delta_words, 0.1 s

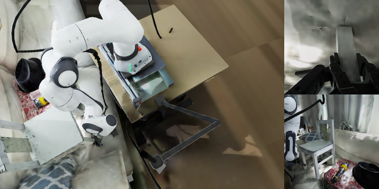R -327 1328 229, -46 87 -17, 47 8 -88, 31. Camera 1358, 0 92 39, 100 0 0

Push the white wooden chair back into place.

R right 6 up 2 away 15 tipright 1 close 30
